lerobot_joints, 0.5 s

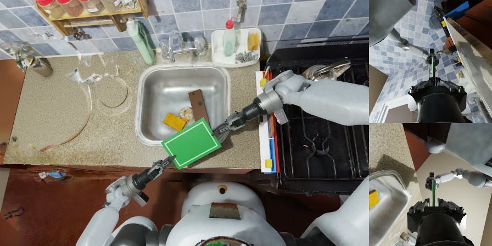R joints -138 -56 70 95 -63 23 65, 330 30 567, -46 86 -22, -50 -4 86, 23. L joints 130 -44 -45 -113 91 -12 -65, 249 179 530, 52 -81 26, 50 5 -86, 6. Camera 148 7 1363, 26 16 -95, 3 -99 -16
{"right_j1.pos": -137.9, "right_j2.pos": -56.2, "right_j3.pos": 69.7, "right_j4.pos": 94.7, "right_j5.pos": -62.8, "right_j6.pos": 22.5, "right_j7.pos": 65.2, "right_grip.pos": 23, "left_j1.pos": 129.9, "left_j2.pos": -44.0, "left_j3.pos": -44.6, "left_j4.pos": -113.5, "left_j5.pos": 91.0, "left_j6.pos": -11.6, "left_j7.pos": -64.6, "left_grip.pos": 6}

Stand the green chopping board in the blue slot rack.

{"right_j1.pos": -138.5, "right_j2.pos": -57.2, "right_j3.pos": 70.3, "right_j4.pos": 96.1, "right_j5.pos": -61.5, "right_j6.pos": 21.7, "right_j7.pos": 63.0, "right_grip.pos": 24, "left_j1.pos": 129.9, "left_j2.pos": -44.0, "left_j3.pos": -44.6, "left_j4.pos": -113.5, "left_j5.pos": 91.0, "left_j6.pos": -11.6, "left_j7.pos": -64.6, "left_grip.pos": 0}
